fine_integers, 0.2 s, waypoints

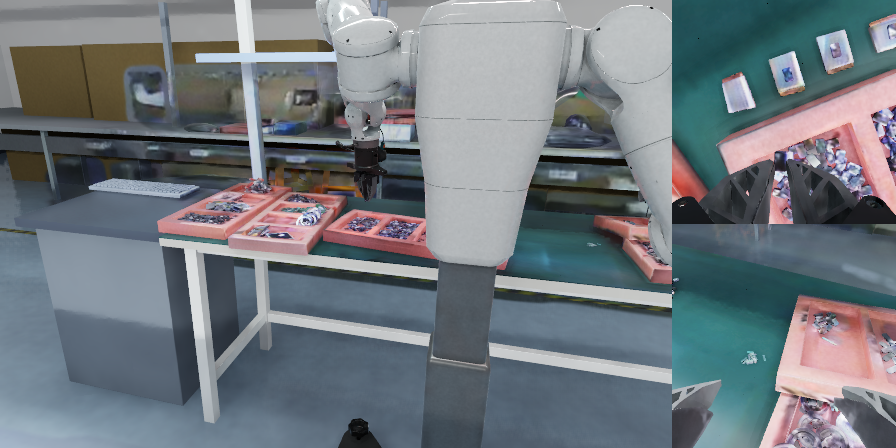R 356 -418 166, 74 28 -61, 36 -93 0, 79. L 477 309 83, 10 -2 -100, -50 -86 -3, 7. Camera -859 0 464, 91 28 -32, 29 -96 0
35601,-41765,16644,-26397,-4887,-13006,7880,47719,30869,8331,-30217,8192,-1518,705

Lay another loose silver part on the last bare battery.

35601,-41765,16644,-26397,-4887,-13006,7880,51358,31578,5539,-30823,5933,-2248,0
